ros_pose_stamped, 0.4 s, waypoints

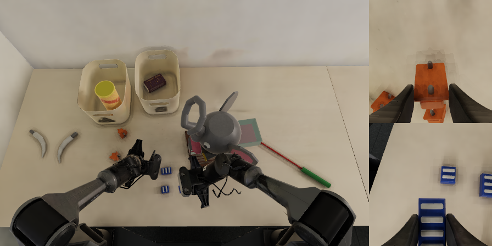R 162 10 98, -13 52 -84, 97 23 -1, 25. L 263 198 69, 37 14 -92, -91 24 -33, 33. Camera 21 8 915, 42 1 -91, 0 -100 -1
right_pose: {position: {x: 0.1619, y: 0.0101, z: 0.0977}, orientation: {x: -0.597, y: -0.752, z: -0.168, w: 0.223}}
right_gripper: {position: 0.0247}
left_pose: {position: {x: 0.2634, y: 0.1985, z: 0.0688}, orientation: {x: -0.613, y: 0.763, z: -0.065, w: 0.192}}
left_gripper: {position: 0.0332}

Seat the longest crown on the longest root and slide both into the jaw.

right_pose: {position: {x: 0.1654, y: 0.0077, z: 0.1111}, orientation: {x: -0.625, y: -0.722, z: -0.188, w: 0.230}}
right_gripper: {position: 0.0177}
left_pose: {position: {x: 0.2520, y: 0.1836, z: 0.0703}, orientation: {x: -0.657, y: 0.703, z: -0.235, w: 0.137}}
left_gripper: {position: 0.0265}
